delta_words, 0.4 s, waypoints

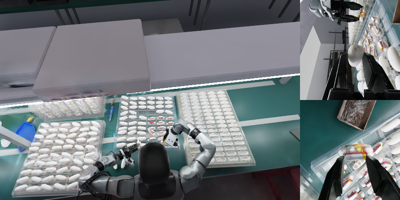R 82 971 356, -39 89 -22, -84 -25 49, 33. L -95 937 314, 85 12 52, -7 99 -12, 22. Camera 1079, -2 82 57, 100 3 0

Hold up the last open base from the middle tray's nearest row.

R left 33 up 16 near 10 tipnear 19 cw 15 tipleft 15 close 11 L right 0 close 6
